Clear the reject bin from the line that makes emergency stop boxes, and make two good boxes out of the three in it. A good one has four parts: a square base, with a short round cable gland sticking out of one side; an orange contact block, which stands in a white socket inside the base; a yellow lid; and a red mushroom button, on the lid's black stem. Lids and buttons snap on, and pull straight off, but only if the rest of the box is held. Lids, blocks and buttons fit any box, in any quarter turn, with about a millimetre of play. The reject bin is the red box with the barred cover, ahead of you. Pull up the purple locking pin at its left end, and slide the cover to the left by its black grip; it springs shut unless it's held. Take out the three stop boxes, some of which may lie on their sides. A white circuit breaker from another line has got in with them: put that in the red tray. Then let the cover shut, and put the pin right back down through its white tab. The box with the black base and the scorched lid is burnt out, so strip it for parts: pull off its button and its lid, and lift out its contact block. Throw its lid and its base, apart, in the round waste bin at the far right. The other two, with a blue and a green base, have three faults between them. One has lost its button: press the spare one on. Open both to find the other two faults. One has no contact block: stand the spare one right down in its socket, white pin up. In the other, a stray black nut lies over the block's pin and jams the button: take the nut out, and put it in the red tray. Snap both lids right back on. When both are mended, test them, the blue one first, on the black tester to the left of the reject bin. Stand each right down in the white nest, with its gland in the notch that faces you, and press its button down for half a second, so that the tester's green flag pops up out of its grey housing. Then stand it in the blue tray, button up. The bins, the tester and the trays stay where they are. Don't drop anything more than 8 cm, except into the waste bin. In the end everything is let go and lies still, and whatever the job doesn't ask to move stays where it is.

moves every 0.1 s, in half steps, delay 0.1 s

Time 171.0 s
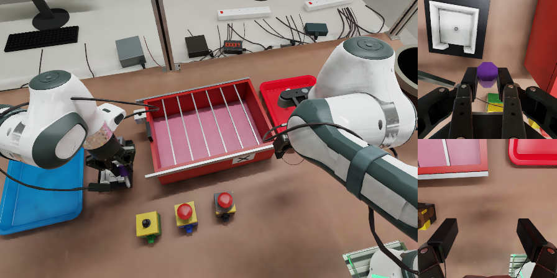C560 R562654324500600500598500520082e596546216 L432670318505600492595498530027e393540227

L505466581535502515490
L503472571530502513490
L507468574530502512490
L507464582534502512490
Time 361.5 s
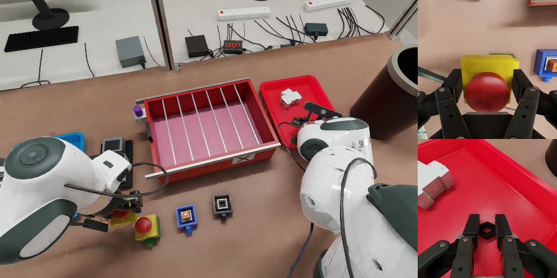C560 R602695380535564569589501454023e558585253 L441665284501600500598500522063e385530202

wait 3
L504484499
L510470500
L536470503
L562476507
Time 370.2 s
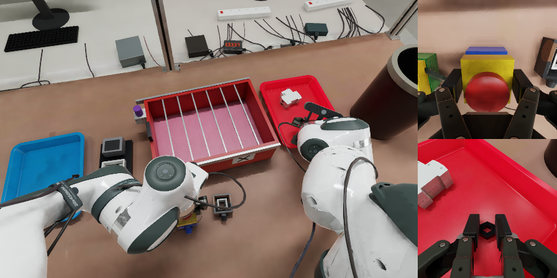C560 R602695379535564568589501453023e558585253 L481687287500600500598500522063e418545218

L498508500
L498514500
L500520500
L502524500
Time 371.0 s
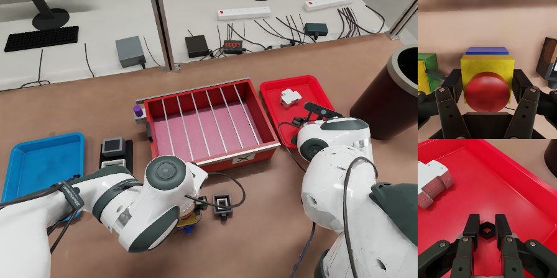C560 R602695379535564568589501454023e558585253 L481688287500600499598500522063e418546219

L502534500
L501534502
L501538502
L501538502
L501538502
L502538500
L502538500
L502538500
L502538500
L501538502
L501538502
L501538502
L501538502
R500500500500500500522 L501528502
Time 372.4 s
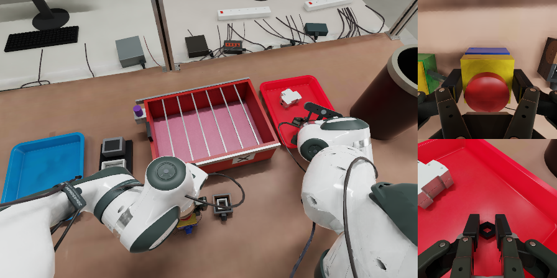C560 R602695379535564568589501454023e558585253 L481689287500600499597500522063e419546219

R500500500500500500522 L501520502
R500500500500500500522 L501510502
R500500500500500500515 L502500500
R496482493 L500480502
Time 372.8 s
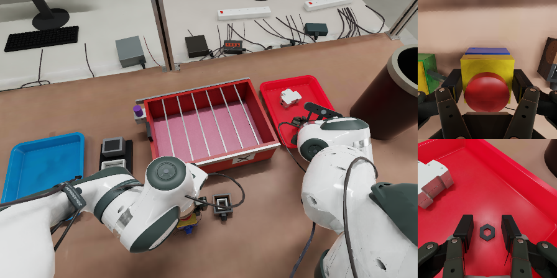C560 R602695379535564568589501454043e558584253 L481689287500600499597500522063e419546219

R490464483498498500500 L500460502
R485434478496494501500 L495432503502502499490
R482408473495492503500 L488404505
R482392463493490502500 L480384505504504501490
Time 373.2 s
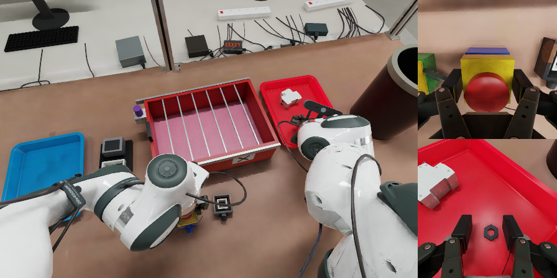C560 R600691380533564569590501456045e559581252 L482687287501600498598500522063e418545219

R487392452489490501500 L471376507504504501490
R481400436487490501500 L463376509504504501490
R471408425485488502500 L456380512506504501490
R454420410483488502500 L446386518505504503490
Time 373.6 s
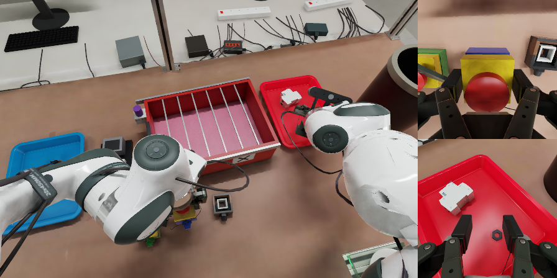C560 R595674379528565571592503461045e568564246 L480671288502600498598499522063e411540215

R442430399481486502500 L437388524505504503490
R441456397481488502500 L427400529505504503490
R442480399481488502500e629412451 L422410534505504503490
R452496410482490500500 L422422534505504503490
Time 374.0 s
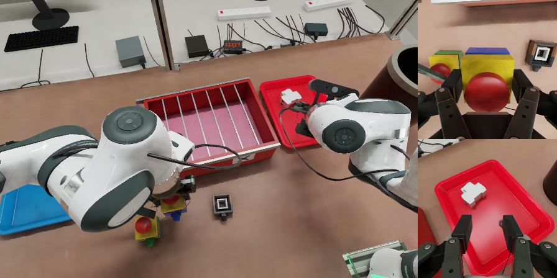C560 R585659369522567571594503467045e586546236 L473657292502600498598499521063e403536211

R458500420484490498500 L417436537505504503490
R458498426486492497500 L414444539505504503490
R459502430486492497500 L416452539505504503490
R456506429486492497500 L412464540503504503490
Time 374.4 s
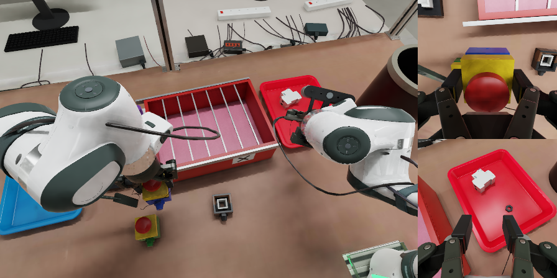C560 R577657360517571569596503473045e599539232 L463649298502600498598499520063e397533209

R452508426486492497500 L408470541503504503490
R459510432486492497500 L415478537505504503490
R458514430486492497500 L415486537505502503490
R458518430486492499500 L413492536505502503490
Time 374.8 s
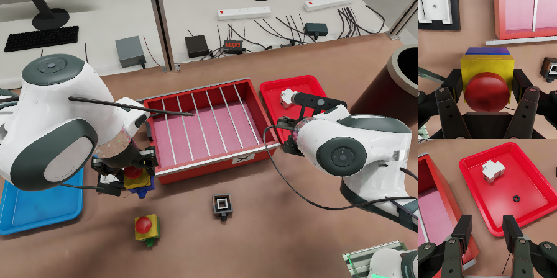C560 R568655352514572568597503477045e605537228 L451646305502600498598498519063e394533210

R461520433486492497500 L418496531505504503490
R459522432486492497537 L414508532503504503490
R459522432486492497537 L414518532503504503490
R459522434486492497536 L418526533
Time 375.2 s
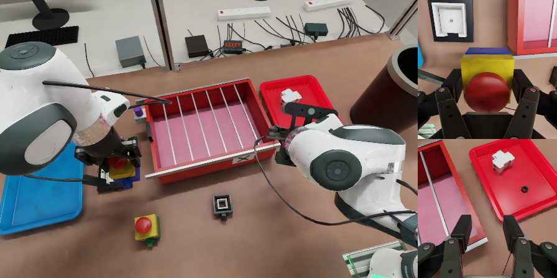C560 R560656345510574566598503482052e608536227 L440647311502600498598499518063e392533211

R457522434486492497524 L422538534
R454524435487492495513 L427548538
R450524434487492495500 L431556539
R463520450489494495500 L452542527
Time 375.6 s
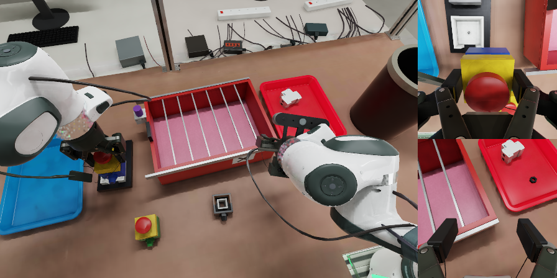C560 R553658337506576565599503486082e610536226 L427652316500600498599500517063e392534214

R458522446487494495500 L456548526
R453526439487494495500 L459554525
R451526439486494497500 L463554524504502499490
R443530430486492497500 L464564522
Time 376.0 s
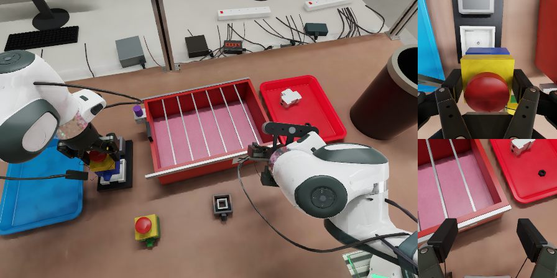C560 R546660332504577563600502491082e610535227 L420659320500600498599500517063e394536218

R440532427486492497500 L467572519
R450530436488496497500 L476562515
R447534438488496497500 L481556510e502512525
R445536437488496497500 L486550507e501510521
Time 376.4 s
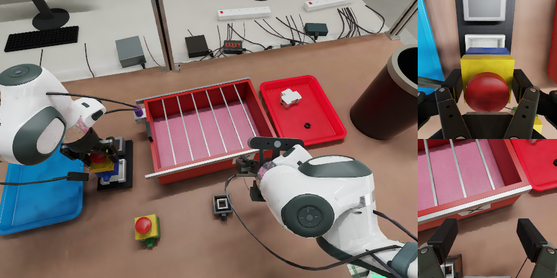C560 R537663323500579561600502497082e609535229 L415669323500600498599501516063e397539224

R454534445488496497500 L493538504505502497490
R450536442488496497500 L493520502507502498490
R447538440488494497500 L496508501507502498490
R452536443488496497500 L500498498
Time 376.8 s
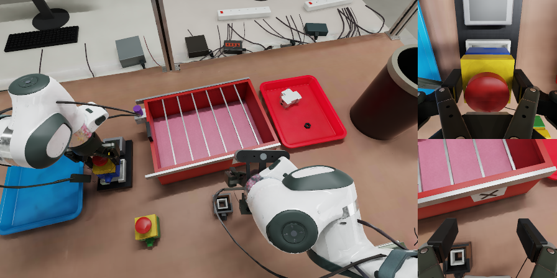C560 R529668316497581558600502501082e605536232 L414676324500600498599501516063e398541227

R449540440488496497500 L501494496
R447546440489494495500 L501494496
R452544445491494496500 L499494496
R454550452493492494500 L499498494
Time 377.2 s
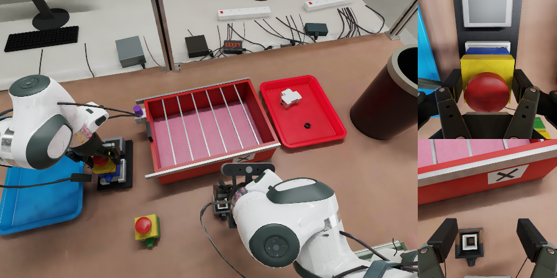C560 R520673307495584554600503504082e601538233 L414676325500600499599500515063e398541228

R462552464497490495500 L500500490
R465552473499490494500 L500500490
R471552483501492494500 L502500492
R476546488502494492500 L501498494
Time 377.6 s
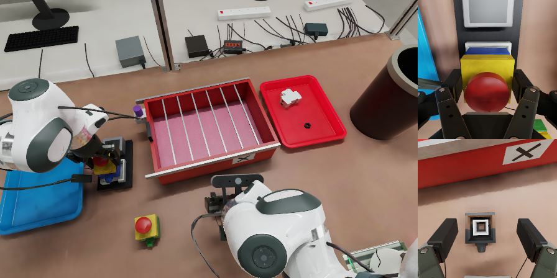C560 R515679300493586550600503508082e597540233 L414678324500600500599500515063e398541228

R481542493503494495500 L501496496
R484540496503494495500 L501496496
R488538497503496495500 L501494496
R490536498501496494500 L501494496
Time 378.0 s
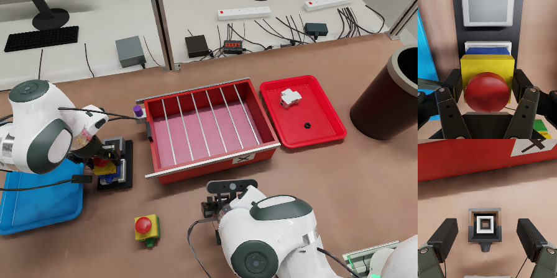C560 R512683299493586550600503509082e592543231 L414678324500600500599500515063e398541228

R490536498501496494500 L501494496
R490534498501496496500 L501496496
R490532498
R492528500
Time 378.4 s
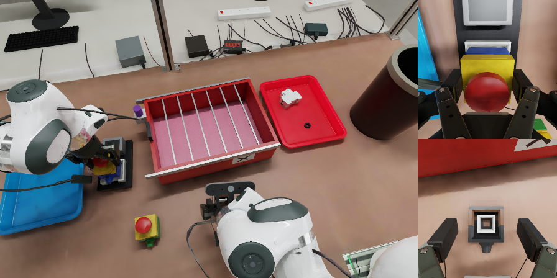C560 R512686298493587549599502510082e590544231 L414677324501600500599499515063e398541227

R494524501
R494520501
R496518499
R496518499
